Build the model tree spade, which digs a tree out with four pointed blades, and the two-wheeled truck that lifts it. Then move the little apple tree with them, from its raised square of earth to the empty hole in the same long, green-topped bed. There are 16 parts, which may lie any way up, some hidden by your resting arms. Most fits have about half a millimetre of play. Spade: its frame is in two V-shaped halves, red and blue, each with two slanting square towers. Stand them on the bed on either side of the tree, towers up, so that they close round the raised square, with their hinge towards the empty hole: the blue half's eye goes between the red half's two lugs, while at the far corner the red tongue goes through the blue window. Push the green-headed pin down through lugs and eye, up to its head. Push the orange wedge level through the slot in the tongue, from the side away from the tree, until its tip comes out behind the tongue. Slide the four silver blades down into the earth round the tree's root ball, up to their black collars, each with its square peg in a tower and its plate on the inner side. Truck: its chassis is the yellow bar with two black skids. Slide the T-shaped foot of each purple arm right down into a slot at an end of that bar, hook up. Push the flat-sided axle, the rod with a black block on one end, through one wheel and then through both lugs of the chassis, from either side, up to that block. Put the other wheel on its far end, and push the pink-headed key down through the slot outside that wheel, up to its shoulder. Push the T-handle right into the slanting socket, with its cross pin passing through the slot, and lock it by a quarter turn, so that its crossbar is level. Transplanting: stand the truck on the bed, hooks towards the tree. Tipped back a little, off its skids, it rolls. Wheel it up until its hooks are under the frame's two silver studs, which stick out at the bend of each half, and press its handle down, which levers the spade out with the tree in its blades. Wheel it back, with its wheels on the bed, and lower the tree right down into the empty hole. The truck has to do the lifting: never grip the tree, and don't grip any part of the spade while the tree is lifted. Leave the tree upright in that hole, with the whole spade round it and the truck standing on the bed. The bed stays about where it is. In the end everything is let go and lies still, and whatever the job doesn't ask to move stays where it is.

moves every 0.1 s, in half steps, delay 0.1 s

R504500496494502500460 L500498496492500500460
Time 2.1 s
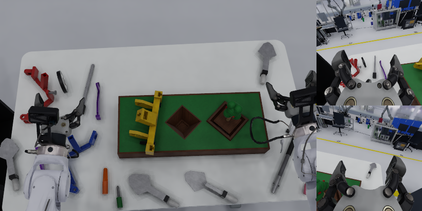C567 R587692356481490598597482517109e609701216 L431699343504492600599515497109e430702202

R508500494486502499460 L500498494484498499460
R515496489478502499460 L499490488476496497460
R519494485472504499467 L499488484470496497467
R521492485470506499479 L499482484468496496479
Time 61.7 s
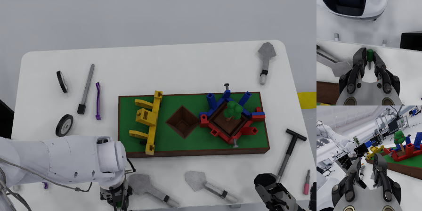C567 R564712287430468563545549575031e644665228 L469755275507593464402500482016e423633274

R466482534 L508460504496496498490
R458476542504500502500 L514454505494492496490
R464476536 L527458513490482492490
R475484527 L537466516485476487490
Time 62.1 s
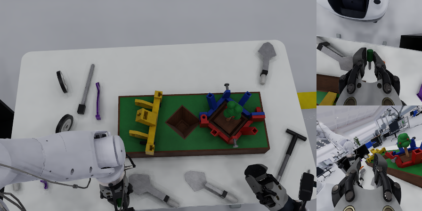C567 R557709293430466563544549575031e643667230 L472747275511591460403502477016e422629273

R489492514 L541472522483474485490
R498496504 L541474520483472485490
L543474522483470483490
L543474522481472483490
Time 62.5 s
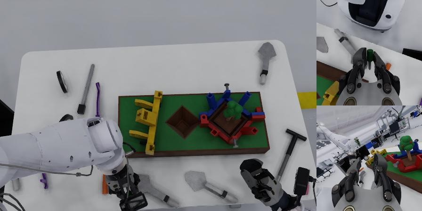C567 R554707295430465562544549576031e642668231 L480741278529583453410508458016e421631272

L541474520481472485490
L543474520483472485490
L543474520483472485490
L543474520481472485490
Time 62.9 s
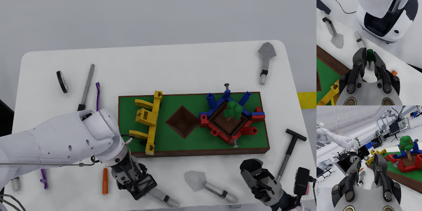C567 R554707295430465563544549576032e642668231 L489735282548572450421510439016e420634272

L541474520481472485490
L541474520481472485490
L541474518481472485490
L543474518481472483490e502510500
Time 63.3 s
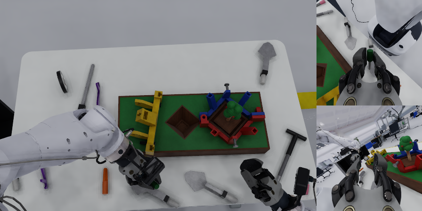C567 R554707295430465563544549576032e642668231 L498729286566558452437508423016e419638271

L541474518481472485490e502508502
L539476518481472487490
L541474518481472485490
L541474516481472485490
